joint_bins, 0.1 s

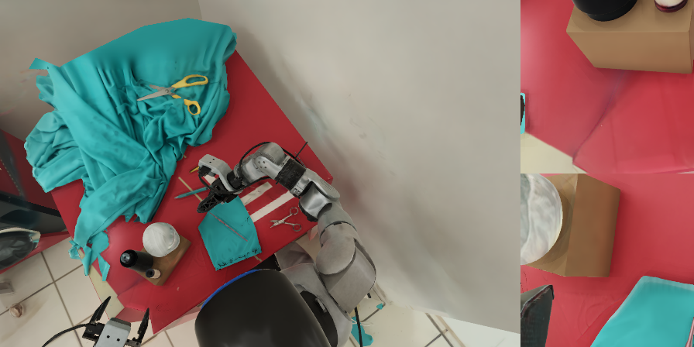R joints -44 -24 19 20 67 71 17, 291 0 87, 11 80 -59, 39 -58 -72, 59. L joints 31 44 32 -4 -12 -18 -65, 179 268 97, 62 -52 -58, -77 -56 -32, 81. Camera 81 -29 855, 25 -16 -96, -55 -83 0

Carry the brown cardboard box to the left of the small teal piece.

done
